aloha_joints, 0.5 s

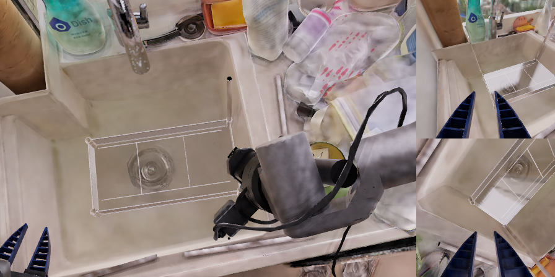R joints -93 -56 91 -126 114 -67 58, 340 -81 54, 24 10 -97, 73 63 25, 27. L joints 58 61 16 -143 -154 -5 -113, 295 292 119, 85 -32 -42, -35 -94 1, 30. Camera 188 22 910, 26 -5 -96, -19 -98 0
[1.011, 1.061, 0.284, -2.501, -2.688, -0.091, -1.970, 0.30, -1.627, -0.977, 1.580, -2.191, 1.985, -1.165, 1.016, 0.26]

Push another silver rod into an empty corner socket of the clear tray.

[1.015, 1.060, 0.286, -2.501, -2.687, -0.088, -1.971, 0.30, -1.497, -1.211, 1.518, -2.314, 1.852, -0.971, 1.094, 0.23]
